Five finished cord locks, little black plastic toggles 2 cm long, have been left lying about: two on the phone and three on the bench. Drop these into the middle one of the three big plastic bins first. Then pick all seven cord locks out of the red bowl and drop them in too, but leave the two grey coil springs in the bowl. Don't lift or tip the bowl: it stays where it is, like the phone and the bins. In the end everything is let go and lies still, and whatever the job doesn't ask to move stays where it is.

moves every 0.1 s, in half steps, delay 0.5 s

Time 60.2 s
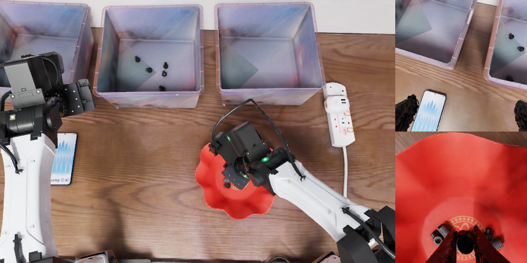C570 R522716304476594524565498576014 L423670335486578561598500522089

R447406589516516511490
R448412588513518510490
R448416588513518510490
R446420592514520512490
R446424595514522512490
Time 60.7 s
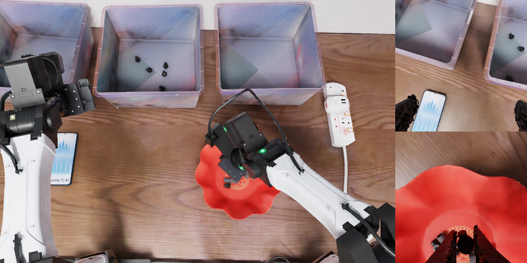C570 R519712308475593525565497576014 L423670335486578561598500522089

R454444586513520510490
R461460576510520510490
R467478567509518508490
R465486568510518510490
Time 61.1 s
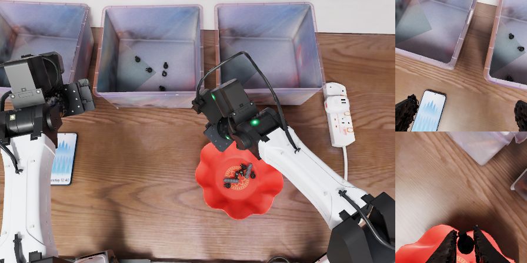C570 R507693326468588536570496571014 L423670335486578561598500522089

R462494570510518510490
R460496574511518512490
R461502576510518513490
R461508576511516514490
